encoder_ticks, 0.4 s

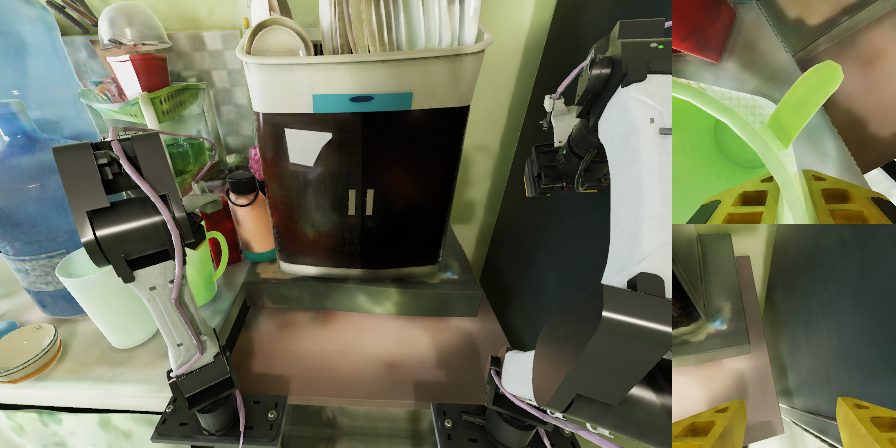R joints -21 54 85 -75 1 -15, 199 -312 351, 65 -27 -71, -19 -96 20, 47. L joints 34 86 76 -69 16 63, 273 362 182, 30 -13 -94, -50 -87 -4, 9. Camera -259 1 559, 85 8 -52, 7 -100 -3
1804,2668,3010,1190,2057,1873,47,2437,3031,2917,1264,2229,2764,9

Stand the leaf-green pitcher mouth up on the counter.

1804,2668,3010,1190,2057,1873,48,2436,3029,2891,1287,2230,2762,0
